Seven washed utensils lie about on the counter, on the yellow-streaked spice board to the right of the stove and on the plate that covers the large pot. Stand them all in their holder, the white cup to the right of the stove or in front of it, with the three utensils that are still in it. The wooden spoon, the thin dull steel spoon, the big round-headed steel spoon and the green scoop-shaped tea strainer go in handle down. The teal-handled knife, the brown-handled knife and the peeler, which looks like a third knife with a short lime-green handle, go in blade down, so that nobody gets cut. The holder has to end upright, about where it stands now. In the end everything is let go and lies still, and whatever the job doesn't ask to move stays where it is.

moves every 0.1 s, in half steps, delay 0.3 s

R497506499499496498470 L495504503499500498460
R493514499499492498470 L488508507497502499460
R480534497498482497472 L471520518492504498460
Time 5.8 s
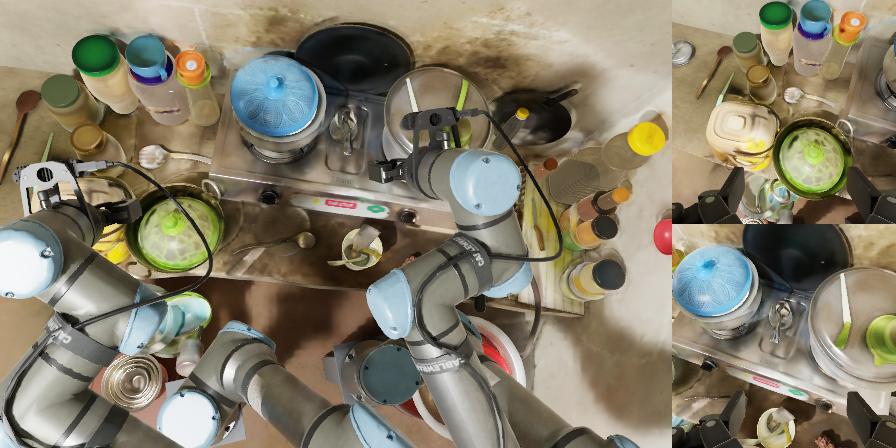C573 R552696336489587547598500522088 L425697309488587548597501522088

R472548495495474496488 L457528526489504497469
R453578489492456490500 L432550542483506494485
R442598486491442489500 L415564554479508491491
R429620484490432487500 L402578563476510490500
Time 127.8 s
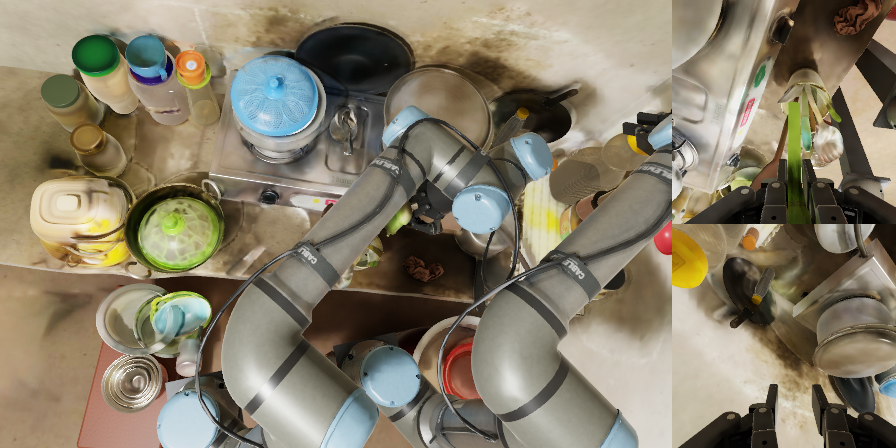C573 R656678353465575557418505443033 L553738318447584489527504404016

L474530487491504509490
L482522492492502507490
L492512498
L496506497
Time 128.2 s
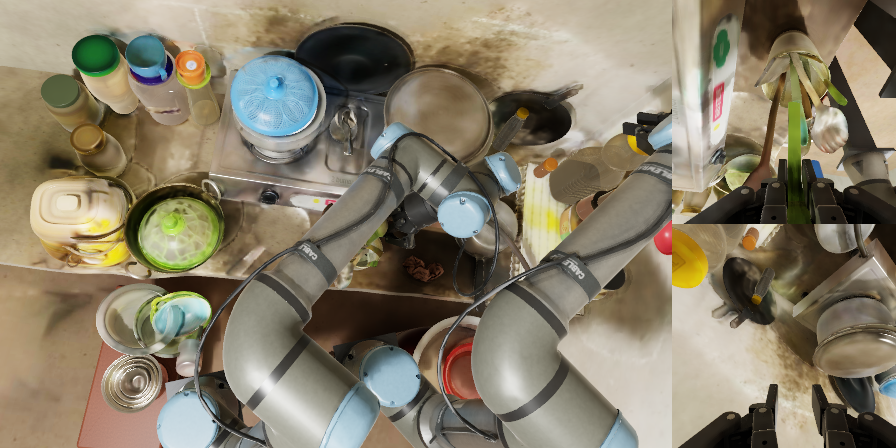C573 R656678353465575557418505443033 L546746314440578483524498403016

hold
hold
hold
hold
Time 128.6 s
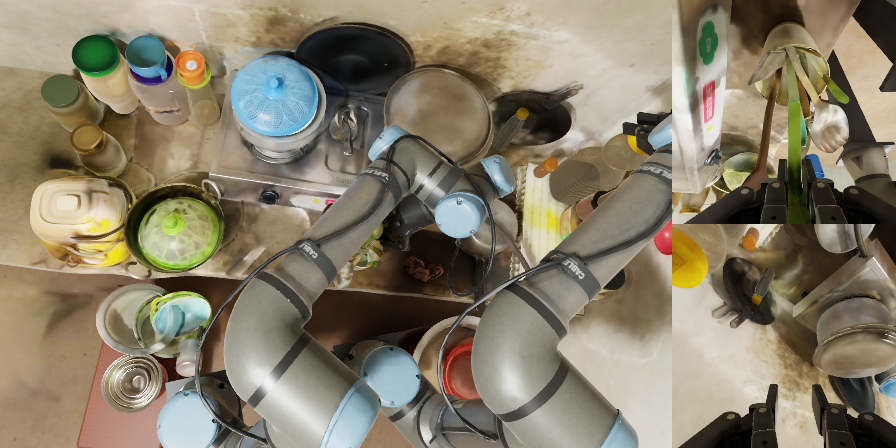C573 R656678353465575557418505443033 L545748314438577483523496403016

L501506502498504501490
L503508501497510499490
L503516505492522498490
L503522505489532497490
L502528512486542496490
L502532512485546494490
L504534507488532495490
L508536498494514497490
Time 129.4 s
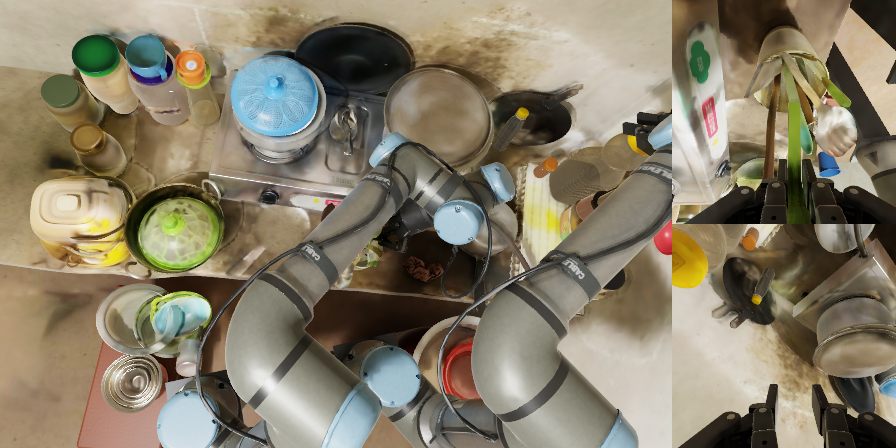C573 R656678353465575557418505443033 L545752315437577489505490401016

L510532492
L508532493
L506524494
L504522495
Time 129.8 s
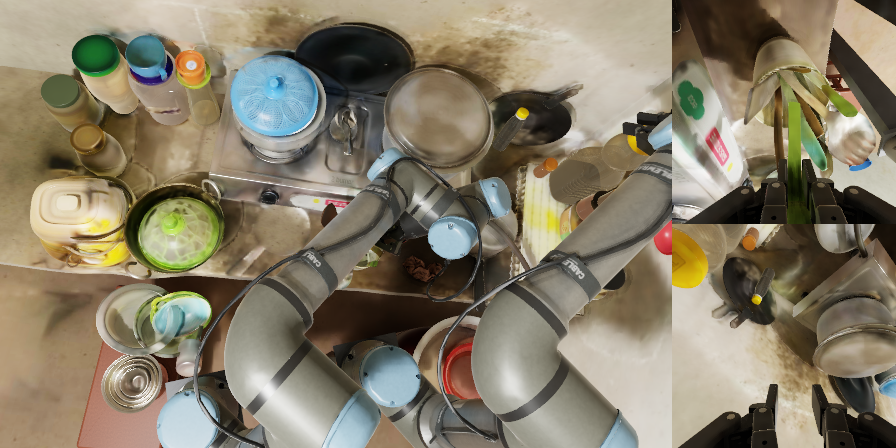C573 R656678353465575557418505443033 L546759315438578494491485402016

L504514495
L503510496
L503504498
hold
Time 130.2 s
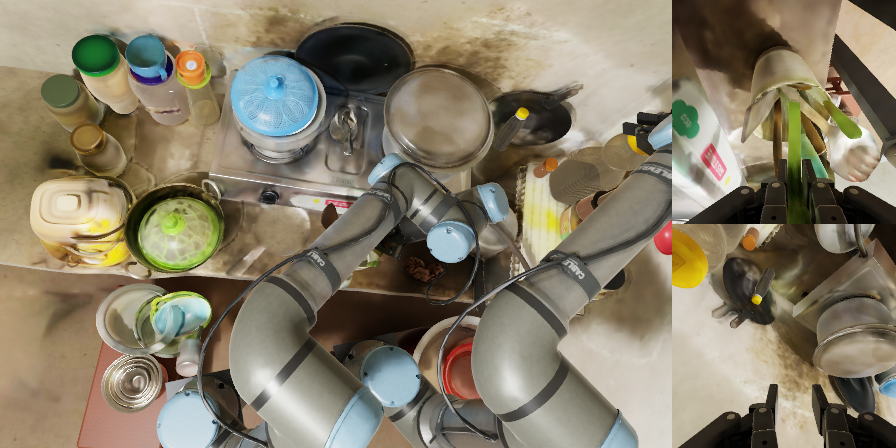C573 R656678353465575557418505443033 L547762315438578494491485402016

hold
hold
hold
L502502499500498500490
